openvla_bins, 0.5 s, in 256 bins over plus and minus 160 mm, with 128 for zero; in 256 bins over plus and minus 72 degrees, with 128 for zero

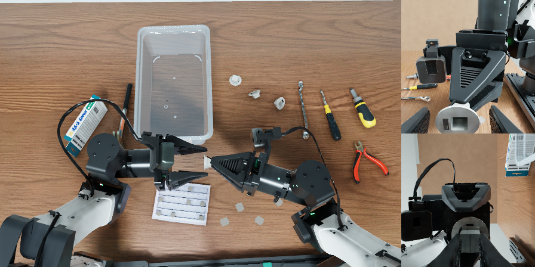R 32 59 743, -95 -28 15, 4 36 93, 16. L 2 56 740, 100 -2 -3, 1 93 -36, 48. Camera 926, -3 -34 -94

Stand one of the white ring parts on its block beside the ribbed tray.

128 128 128 128 128 128 28 125 137 135 123 127 130 120
